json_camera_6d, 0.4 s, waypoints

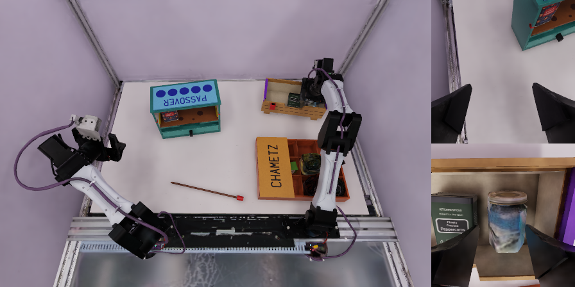R 445 -203 1120, 13 -1 99, 98 14 -12, 69. L -369 -3 829, 20 -56 80, 98 16 -13, 90. Camera 954, -2 -49 -87
{"right": {"position": [0.445, -0.203, 1.120], "rotation": [0.135, -0.990, -0.030, 0.983, 0.138, -0.125], "gripper": 0.069}, "left": {"position": [-0.369, -0.003, 0.829], "rotation": [0.061, -0.809, -0.585, 0.978, 0.165, -0.127], "gripper": 0.090}}

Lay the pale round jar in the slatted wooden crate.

{"right": {"position": [0.443, -0.207, 1.117], "rotation": [0.130, -0.991, -0.040, 0.986, 0.133, -0.101], "gripper": 0.070}, "left": {"position": [-0.369, -0.003, 0.829], "rotation": [0.064, -0.810, -0.583, 0.979, 0.165, -0.121], "gripper": 0.090}}
